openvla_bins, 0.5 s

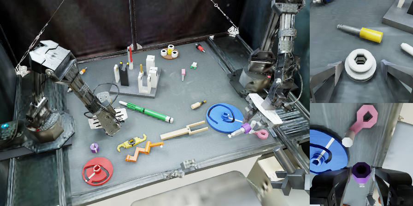R 356 92 975, -28 72 64, 34 69 -63, 34. L -213 47 1108, -30 -23 93, 93 -28 23, 60. Camera 864, 0 -67 -74

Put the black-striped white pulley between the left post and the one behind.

128 128 128 128 128 128 0 127 129 129 128 128 128 235
